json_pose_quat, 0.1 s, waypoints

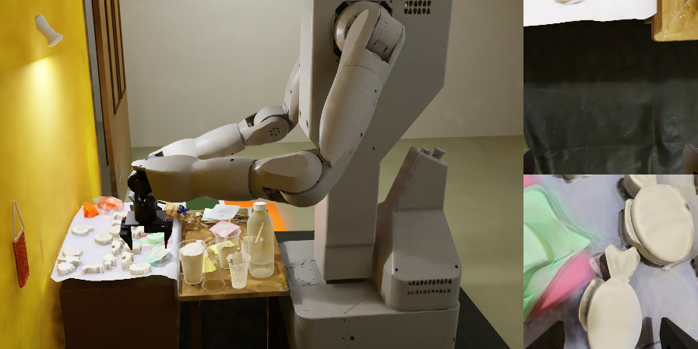R 648 -221 65, 22 46 -86, 89 -45 -1, 57. L 594 209 202, -1 -17 -98, -100 5 0, 90. Base. Camera 446 1698 940, -10 -93 -34, -99 11 0
{"right": {"position": [0.648, -0.221, 0.065], "rotation": [0.143, -0.822, -0.506, -0.220], "gripper": 0.057}, "left": {"position": [0.594, 0.209, 0.202], "rotation": [0.062, 0.687, -0.721, 0.060], "gripper": 0.090}, "base": [0.000, 0.000, 0.000]}

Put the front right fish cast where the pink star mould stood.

{"right": {"position": [0.648, -0.219, 0.057], "rotation": [0.137, -0.822, -0.510, -0.213], "gripper": 0.058}, "base": [0.000, 0.000, 0.001]}
